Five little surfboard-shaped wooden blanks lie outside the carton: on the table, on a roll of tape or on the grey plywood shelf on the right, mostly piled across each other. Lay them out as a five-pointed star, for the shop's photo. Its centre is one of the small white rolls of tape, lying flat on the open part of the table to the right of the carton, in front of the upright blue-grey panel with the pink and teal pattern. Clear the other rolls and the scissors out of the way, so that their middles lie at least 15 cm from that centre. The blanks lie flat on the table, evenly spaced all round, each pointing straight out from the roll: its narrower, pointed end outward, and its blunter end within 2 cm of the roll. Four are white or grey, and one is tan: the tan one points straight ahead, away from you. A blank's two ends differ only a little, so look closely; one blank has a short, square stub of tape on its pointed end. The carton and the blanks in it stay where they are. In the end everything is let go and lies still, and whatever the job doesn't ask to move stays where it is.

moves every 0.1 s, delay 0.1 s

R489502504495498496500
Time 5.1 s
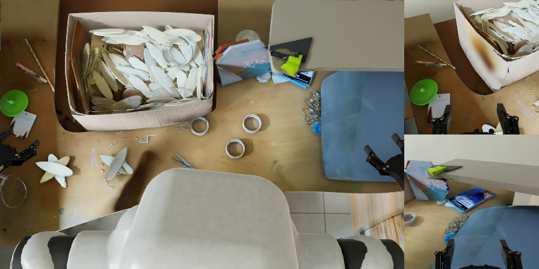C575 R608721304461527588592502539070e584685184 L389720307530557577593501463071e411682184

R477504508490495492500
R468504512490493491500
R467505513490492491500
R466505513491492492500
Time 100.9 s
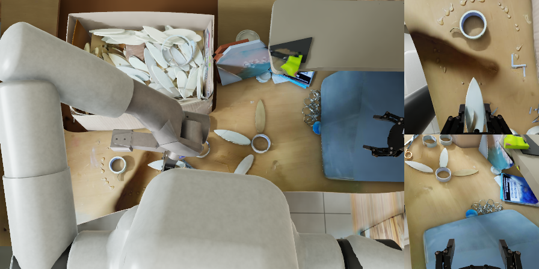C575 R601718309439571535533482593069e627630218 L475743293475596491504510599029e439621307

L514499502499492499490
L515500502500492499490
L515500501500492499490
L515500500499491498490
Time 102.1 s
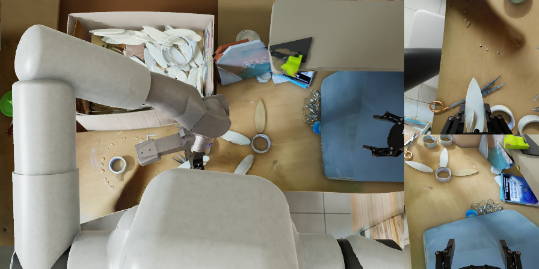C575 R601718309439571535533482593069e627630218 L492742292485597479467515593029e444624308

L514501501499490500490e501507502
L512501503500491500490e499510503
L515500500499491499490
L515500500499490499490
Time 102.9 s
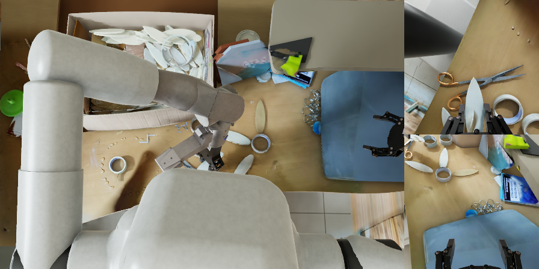C575 R601718309439571535533482593069e627630218 L503743292492596472441518579029e446629309

L513501500499491500490e498512502
L513501501499490501490e496516503
L516501499498489499490
L515501500499490499490
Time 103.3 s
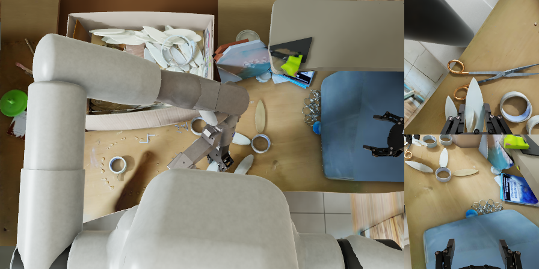C575 R601718309439571535533482593069e627630218 L508743292496595470430519568029e446633310

L514501500499490500490
L513501499499490501490e496517502
L513502500499490501490e493521503
L517501497497488499490
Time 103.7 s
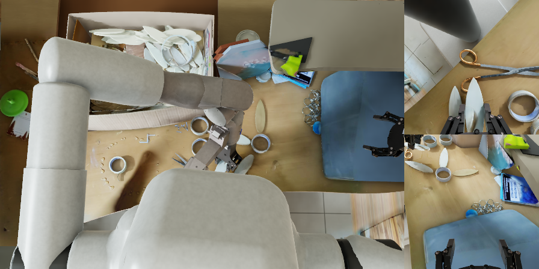C575 R601718309439571535533482593069e627630218 L514744292500595469420518557029e447636310

L515501499498489499490
L514501500499490500490
L515500499498489501490e496519501
L515500500498490500490e494523501
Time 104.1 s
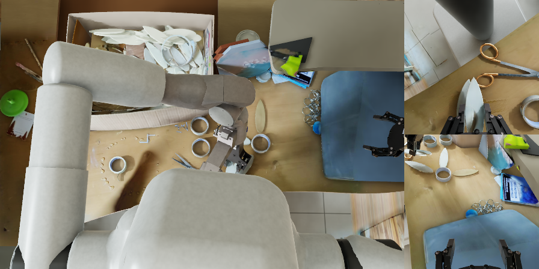C575 R601718309439571535533482593069e627630218 L520744292505594467412519543029e447640311

L516500498497488499490
L515500499498488500490
L514500500499489500490
L515500499499489500490e497518499
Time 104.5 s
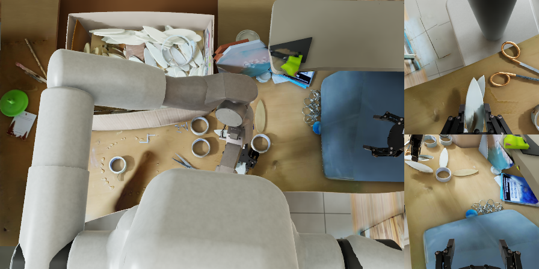C575 R601718309439571535533482593069e627630218 L526745292511594466406520526029e446646311

L515500499498489500490e497522499
L515500497497489500490
L514500499498488500490
L516499499498488500490
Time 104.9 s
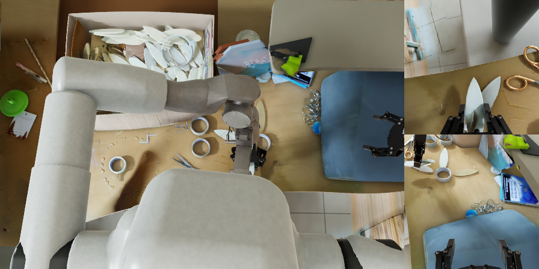C575 R601718309439571535533482593069e627630218 L531745291515593467402519510029e446652310

L515499499498489500490
L515499499498489500490e500514498
L515499499498487500490e499516498
L515498498497488499490
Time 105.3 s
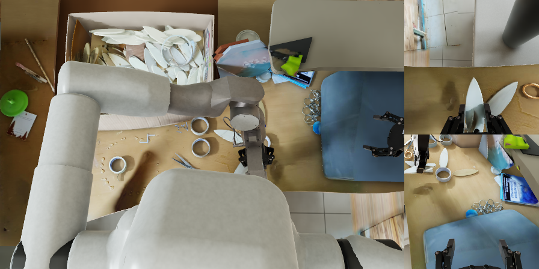C575 R601718309439571535533482593069e627630218 L537745291520593468402518492029e447655310

L514498499498488500490
L515498500498487500490
L515497498498488499490
L514498498498489499490
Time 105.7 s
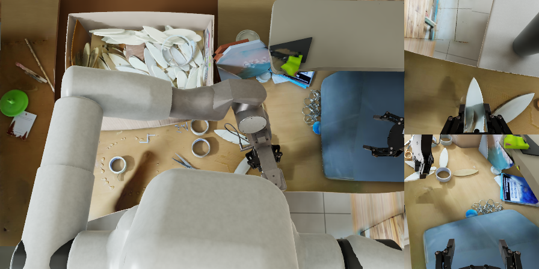C575 R601718309439571535533482593069e627630218 L543745292526592470405518473029e447658309

L514498497498490500490e501515496
L510498498498493500490e500515497
L509499497497494499490
L509502500498492499490
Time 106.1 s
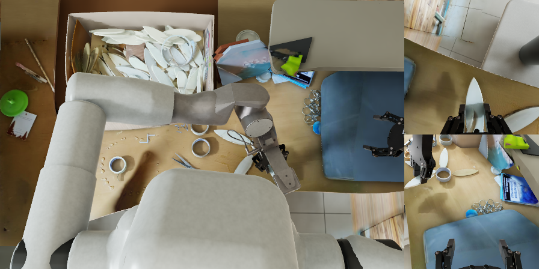C575 R601718309439571535533482593069e627630218 L547744291529591471410517460029e448663308

L510502500499492499490
L506501499499496499490
L505501498499497499490
L505503499499496500490
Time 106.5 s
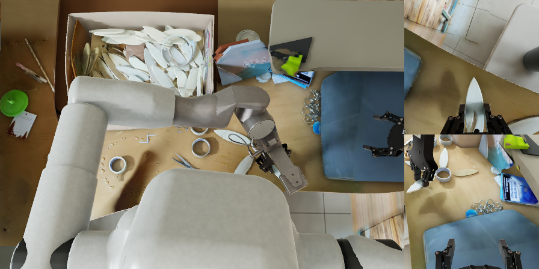C575 R601718309439571535533482593069e627630218 L549746291533591473414517452029e448665308

L505504499499496500490e500513496
L505504500499497499490e499514495
L504503499498497499490
L502503502499497500490
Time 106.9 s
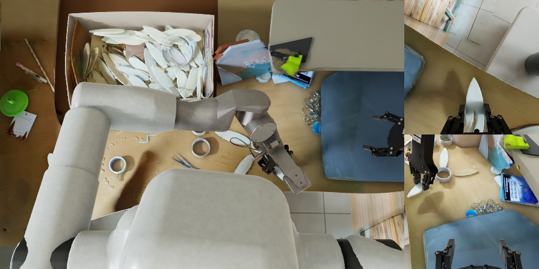C575 R601718309439571535533482593069e627630218 L551747291534590473416516448029e448669306

L503503502500497500490
L504503500500497499490
L503502499e499509496
L501503499e499509496
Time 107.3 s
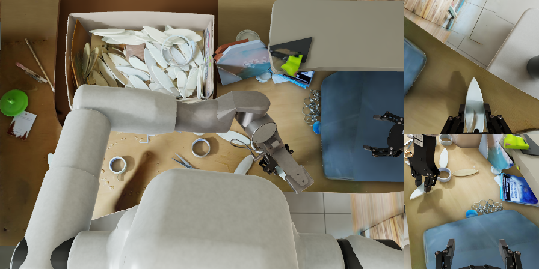C575 R601718309439571535533482593069e627630218 L552749292535590475418516445029e448670306

L501503499
L501504501499499500490
L501504501
L501504500
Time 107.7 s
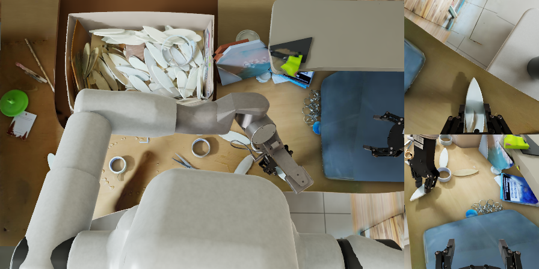C575 R601718309439571535533482593069e627630218 L552750291535590474419516444029e448673305

L501504500
L501504500
Le499507497
Le499507497
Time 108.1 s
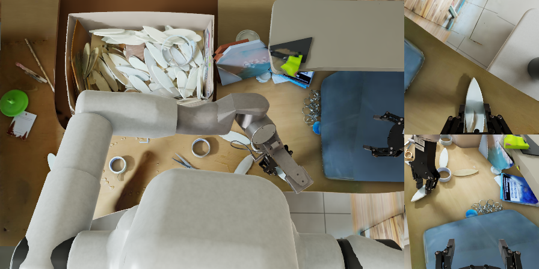C575 R601718309439571535533482593069e627630218 L552752291535590474419516444029e449674304

hold
hold
hold
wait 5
L500499500500499500516
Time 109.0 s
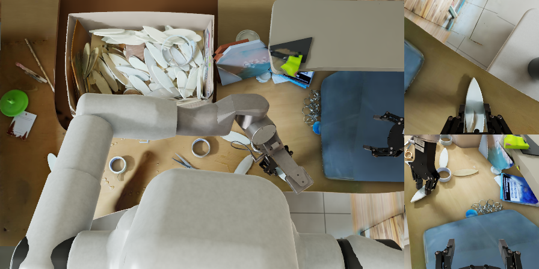C575 R601718309439571535533482593069e627630218 L553752291536590474419516444029e448675304

L500499500500499500516
L497486499500500500513
L495474499
L487466500499501500500
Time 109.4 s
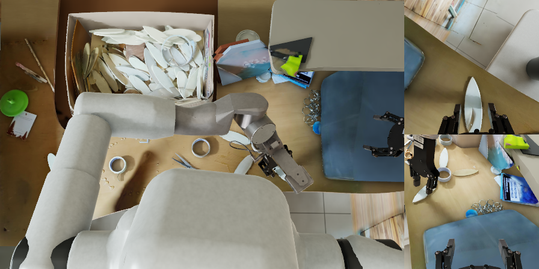C575 R601718309439571535533482593069e627630218 L552749291535590474419515443043e447674304

L478465500498501500500
L470469501498501501505
L465473500498502501505
L463474500498502501500
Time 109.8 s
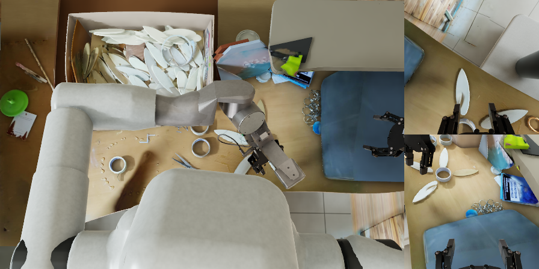C575 R601718309439571535533482593069e627630218 L541736291533589470418512444046e437668307

L463473500498501501500
L463472500498501500500
L463472500e464470497
L463472500499501500500e465466496
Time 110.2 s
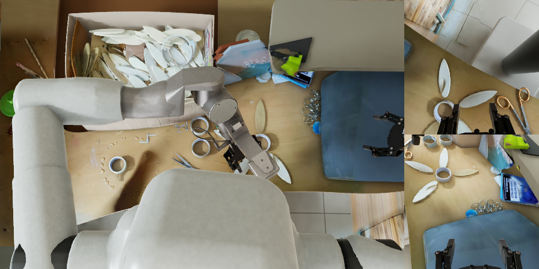C575 R601718309439571535533482593069e627630218 L526725291532588466417509445047e423661306

L460474502500502502500
L460474501
L461473501499501500500
L471484500e474476487
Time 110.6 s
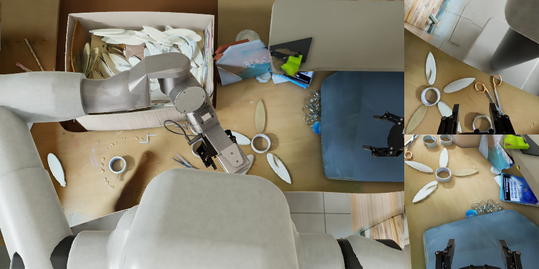C575 R601718309439571535533482593069e627630218 L510714291530588464416506446047e409651302

L482495501e485477492
L484501500
L485501499
L485503499
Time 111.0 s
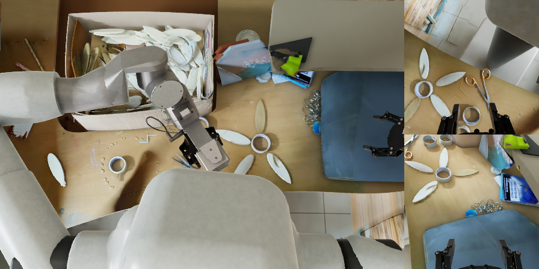C575 R601718309439571535533482593069e627630218 L502712291531588464416507446047e401644298

L485505499499501501500e492485494
L486506498e493482494
L485506501
L486505499
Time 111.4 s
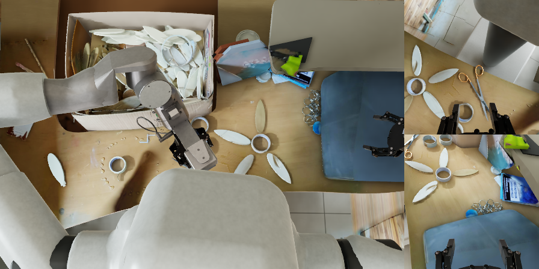C575 R601718309439571535533482593069e627630218 L496713291530588463416506447047e398641295

L486506498
L486506498e493490493
L486506498e494487493
L485505499
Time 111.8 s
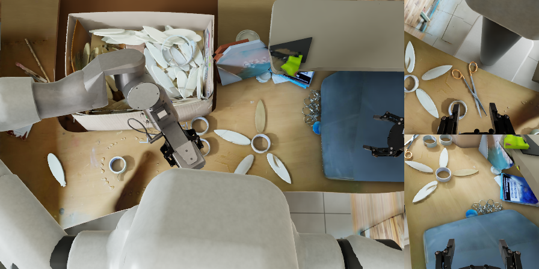C575 R601718309439571535533482593069e627630218 L491715291530588463415506447047e394639292

L486506499499500501500
L486506498
L486506499
L486506498e494491493
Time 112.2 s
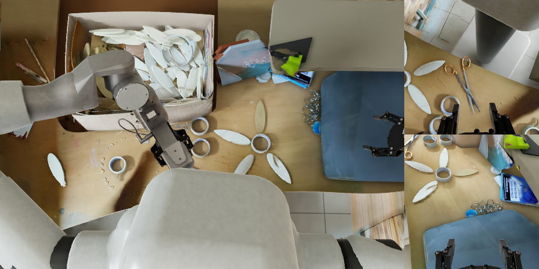C575 R601718309439571535533482593069e627630218 L485718291529588462415505447047e391638289

L486506497e495489493
L485505499
L486505499499501500500
L487506498
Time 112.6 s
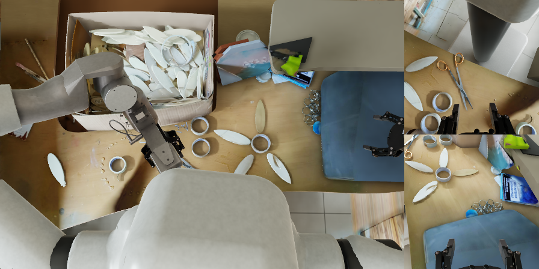C575 R601718309439571535533482593069e627630218 L480720291529588462415505447047e388636286

L486507499
L486506499e495494493
L486506499e497492494
L486505500
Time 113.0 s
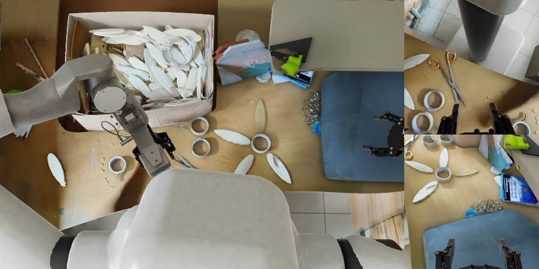C575 R601718309439571535533482593069e627630218 L474722290529587461415505448047e386635283

L486506500
L487506499
L486506499499500501500
L486506499e497496495
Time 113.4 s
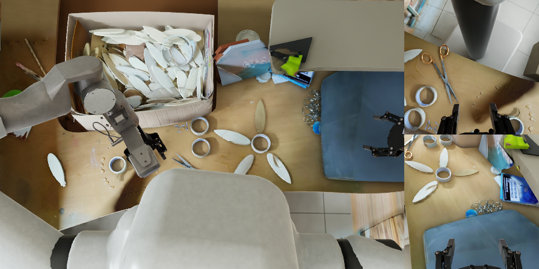C575 R601718309439571535533482593069e627630218 L469724291529588461415505448047e383635279

L486506499e497495494
L486505500
L487505500
L486506500
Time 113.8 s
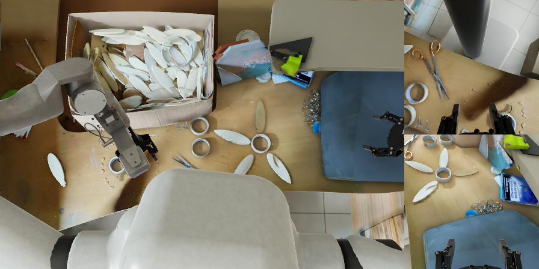C575 R601718309439571535533482593069e627630218 L463726290528587460415504448047e381634276

L486506500499499500500
L486506499
L486506499
L486506499
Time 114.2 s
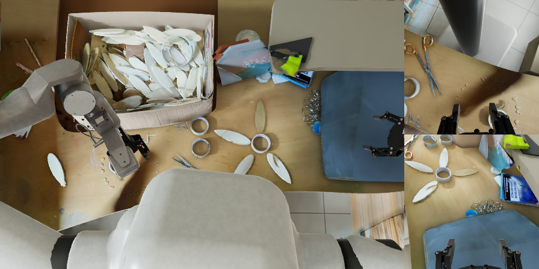C575 R601718309439571535533482593069e627630218 L458729291528587460415504448047e379636273

L487506499499500500500
L487506498
L486506498
L486506499
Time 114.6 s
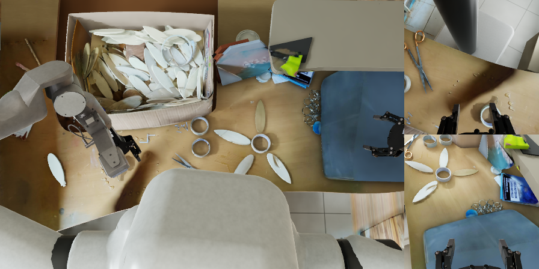C575 R601718309439571535533482593069e627630218 L452731291528587460415504448047e377637270

L487506499
L487506499499500501500
L486506498
L486506498e496507491
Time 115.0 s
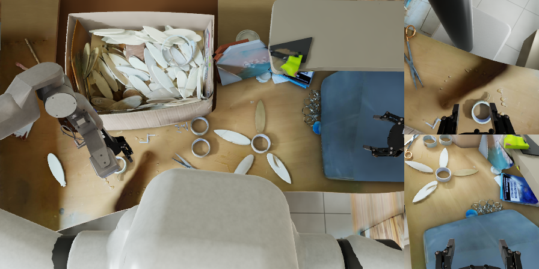C575 R601718309439571535533482593069e627630218 L447733291528587459415503448047e376638267

L486506498
L488505500
L487505500
L486505499
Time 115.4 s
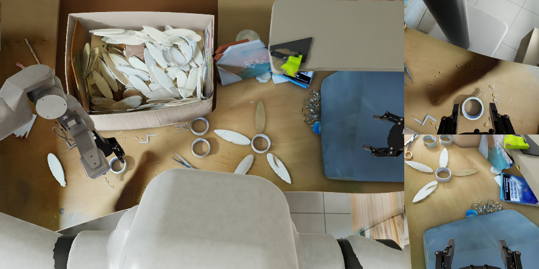C575 R601718309439571535533482593069e627630218 L441735290527587459414503448047e374640264

L487505498
L487505498499500500500
L486505498
L486506499
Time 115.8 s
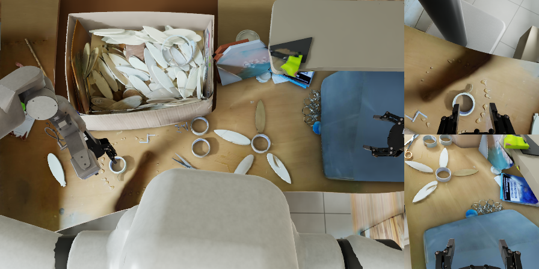C575 R601718309439571535533482593069e627630218 L436737290527587459414503448047e374641261

L486506499
L486505498
L486505498
L486505498499500500500
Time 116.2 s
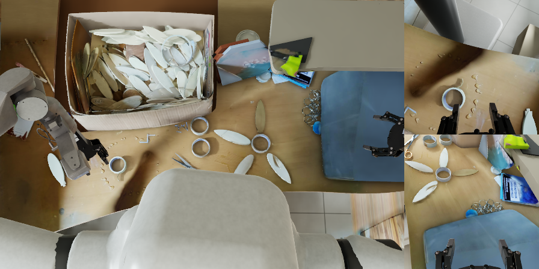C575 R601718309439571535533482593069e627630218 L430739290527587459414503448047e373641259

L486505498
L486505499
L486505498
L486504498
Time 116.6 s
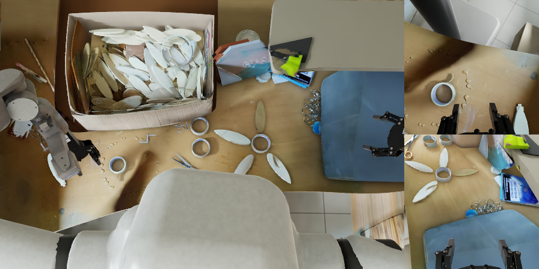C575 R601718309439571535533482593069e627630218 L424741290527587458414503449047e372642257

L486504498499500501500
L486504498
L486504498e499506495
L486504498
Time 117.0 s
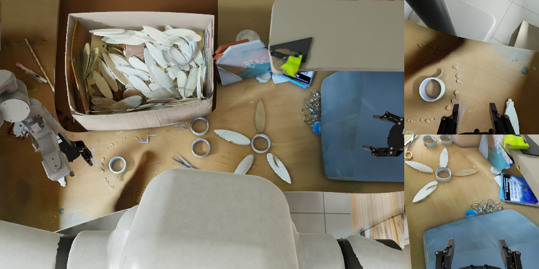C575 R601718309439571535533482593069e627630218 L419742290526587458414501449047e372643255

L487504499
L486503499
L487503500
L488503499
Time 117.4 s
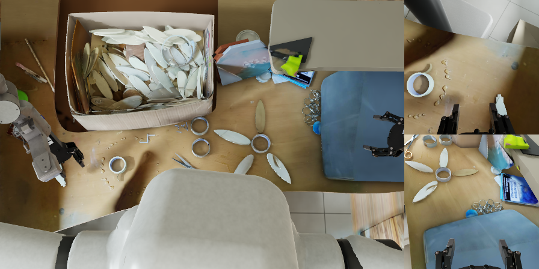C575 R601718309439571535533482593069e627630218 L413743289526587458414501449047e371644253

L492502499
L493502499
L492503498
L491503498
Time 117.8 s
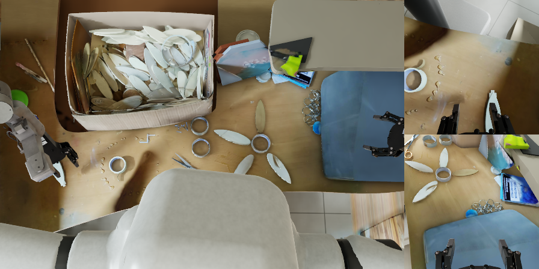C575 R601718309439571535533482593069e627630218 L409744289526587458414501449047e371644253

L493503498
L494503498
L494503498
L494502499
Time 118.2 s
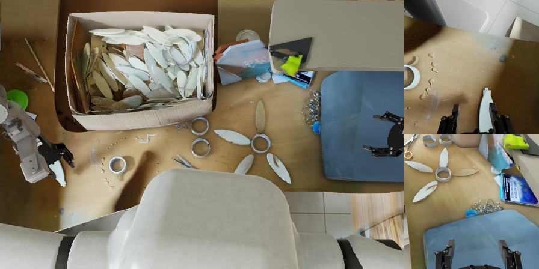C575 R601718309439571535533482593069e627630218 L406745289526587458414501449047e371644252

L495502499
L496502498
L496502498
L496502498
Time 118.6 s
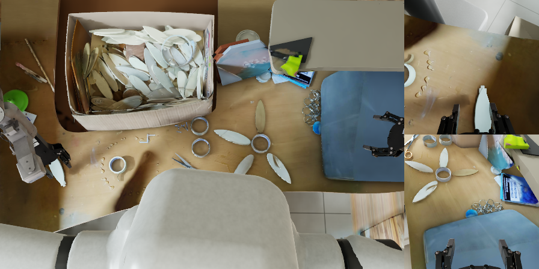C575 R601718309439571535533482593069e627630218 L404746289526587458414501449047e371644252

L497501499
L498502499
L497502499
L496502498
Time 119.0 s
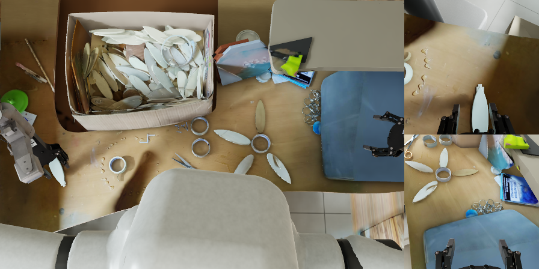C575 R601718309439571535533482593069e627630218 L403746289527587458414501449047e371644252

L497502498
L497503498
L496503499
L497502499
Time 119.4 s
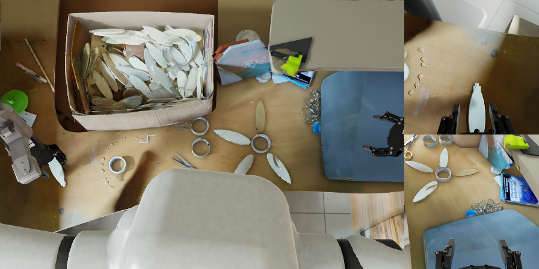C575 R601718309439571535533482593069e627630218 L401747289527587458414501449047e371644252

hold
hold
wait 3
L499501501499501500500
L499503502
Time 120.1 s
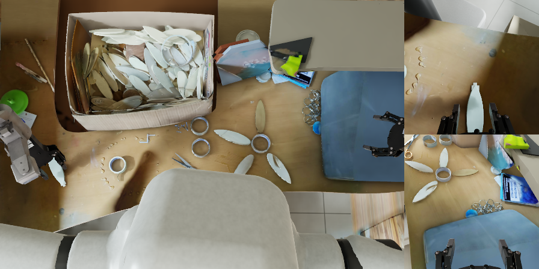C575 R601718309439571535533482593069e627630218 L400747288526587457414501449047e371645252

L499503502500502500500
L498503502
L498503503500502500500
L497503503
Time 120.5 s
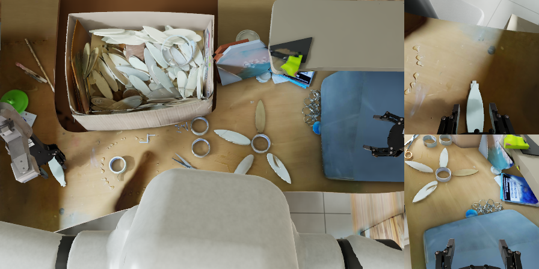C575 R601718309439571535533482593069e627630218 L400749289525586456413501451047e372645255

L498503503500502500500
L498503503
L499502503
L499502502
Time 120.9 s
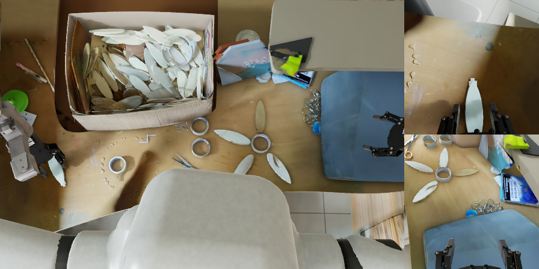C575 R601718309439571535533482593069e627630218 L399750290524586456412501453047e372645257

L500503501
L501504501
L501504501
L500504502
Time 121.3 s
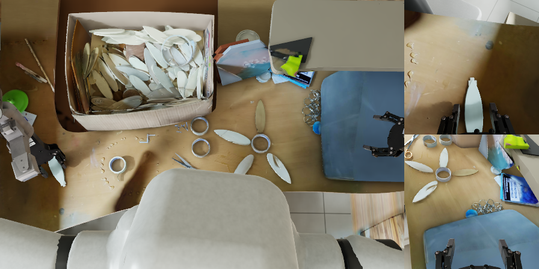C575 R601718309439571535533482593069e627630218 L399752290524586456412501453047e372645258

L500504502
L500503501
L500502501
L500500500
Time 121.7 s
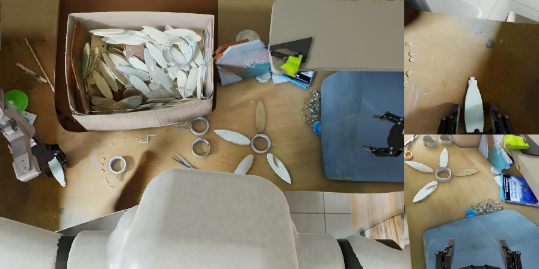C575 R601718309439571535533482593069e627630218 L399753290524586456411501453047e373645259

hold
L500499500
L500498500
hold
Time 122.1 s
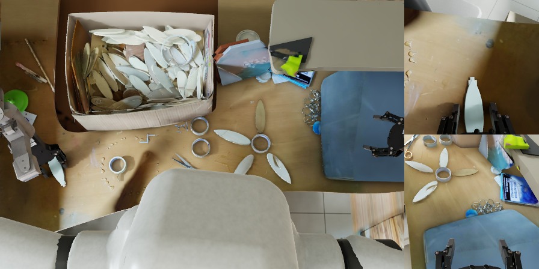C575 R601718309439571535533482593069e627630218 L399753290524586456412501453048e373645259

L500500500500500500460
L500501500500500500460
L500500500500500500465
L500500500500500500472
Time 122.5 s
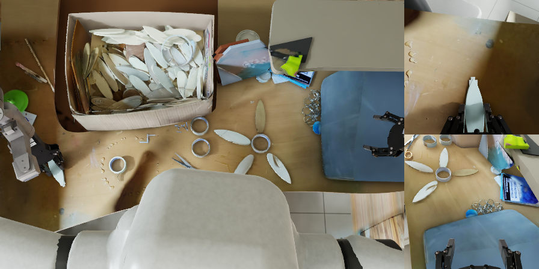C575 R601718309439571535533482593069e627630218 L399753290524586456412501453029e373645259

L500500500500500500472
L500500500500500500472
L501493500
L502485500
L518479504
